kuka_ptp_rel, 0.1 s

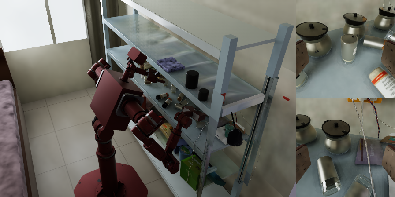R joints 152 -78 -90 -119 23 82 0, 651 -271 126, 91 22 -35, 24 -97 0, 74. L joints 26 74 -57 -119 -20 70 -19, 647 245 128, 80 -48 -37, -52 -86 1, 74. Base. Camera -401 -1367 1245, 40 72 -56, 87 -49 0

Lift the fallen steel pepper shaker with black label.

L: GRIP(72.9)
SET_base({forward 2.5, left -0.5, turn_left 0.07})
